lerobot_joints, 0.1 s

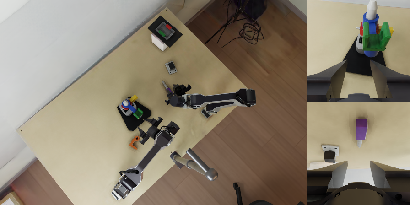R joints 49 61 27 -21 38 43, 243 -241 87, 75 -8 -65, 11 99 1, 42. L joints -81 110 85 -68 -53 87, 192 24 146, 79 15 -60, 18 -98 -1, 46. Camera 44 72 1495, 14 -13 -98, -66 -75 0
{"right_j1.pos": 49.1, "right_j2.pos": 61.1, "right_j3.pos": 26.6, "right_j4.pos": -21.1, "right_j5.pos": 37.9, "right_j6.pos": 43.0, "right_grip.pos": 48, "left_j1.pos": -81.0, "left_j2.pos": 109.8, "left_j3.pos": 85.4, "left_j4.pos": -68.3, "left_j5.pos": -53.0, "left_j6.pos": 87.2, "left_grip.pos": 52}

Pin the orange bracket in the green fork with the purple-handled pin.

{"right_j1.pos": 54.0, "right_j2.pos": 67.1, "right_j3.pos": 24.3, "right_j4.pos": -18.2, "right_j5.pos": 41.7, "right_j6.pos": 49.7, "right_grip.pos": 50, "left_j1.pos": -81.2, "left_j2.pos": 104.0, "left_j3.pos": 76.1, "left_j4.pos": -64.4, "left_j5.pos": -48.0, "left_j6.pos": 86.5, "left_grip.pos": 43}
